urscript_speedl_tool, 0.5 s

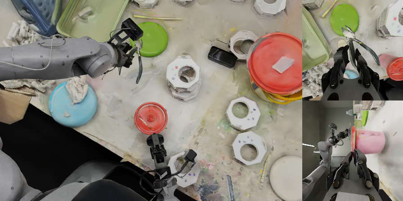R 12 1061 78, -21 0 98, 0 100 0, 5. L -78 1023 356, 36 87 33, 69 -1 -73, 16. Camera 1167, 0 98 19, 100 0 0

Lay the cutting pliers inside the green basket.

speedl(in_tool([-0.026, -0.035, 0.048, 0.00, -0.15, 0.00]), a=5) # right
rq_move(255) # right
speedl(in_tool([0.022, -0.100, -0.020, 0.01, 0.02, 0.01]), a=5) # left
rq_move(255) # left
